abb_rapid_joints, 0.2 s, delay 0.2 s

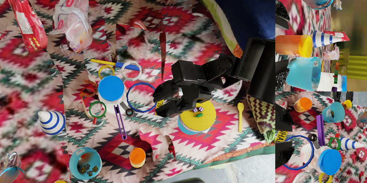R joints -47 -67 61 -126 -37 37 41, 357 -103 170, 3 65 -76, 100 -5 0, 21. L joints 16 48 -69 -75 3 -63 67, 188 238 30, 99 -8 -14, -9 -100 0, 66. Camera 158 6 865, 34 -8 -94, -23 -97 0
T_ROB_R: MoveAbsJ [-47.3,-67.5,60.9,-126.4,-37.2,36.9,41.0], vmax, fine, tool0;
T_ROB_R: g_MoveTo 21.4;
T_ROB_L: MoveAbsJ [16.5,47.5,-68.6,-75.4,3.1,-63.1,67.4], vmax, fine, tool0;
T_ROB_L: g_MoveTo 65.8;

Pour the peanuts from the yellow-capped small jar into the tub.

T_ROB_R: g_MoveTo 22.1;
T_ROB_L: MoveAbsJ [14.9,47.5,-69.1,-75.7,5.5,-62.3,65.5], vmax, fine, tool0;
T_ROB_L: g_MoveTo 66.5;
